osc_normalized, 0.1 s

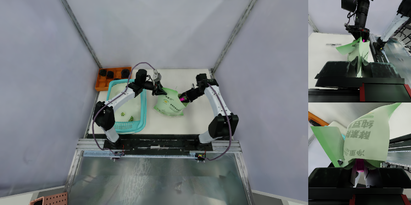R 271 -162 227, 11 57 -81, -81 -42 -41, 21. L 302 -58 279, -14 -98 -14, -98 12 16, 10. Camera -162 -7 970, 49 3 -87, 2 -100 -3

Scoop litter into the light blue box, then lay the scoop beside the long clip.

[0.001, 0.003, -0.001, -0.015, -0.042, 0.068, 1.00, -0.002, 0.000, 0.000, 0.000, 0.000, 0.000, 0.99]
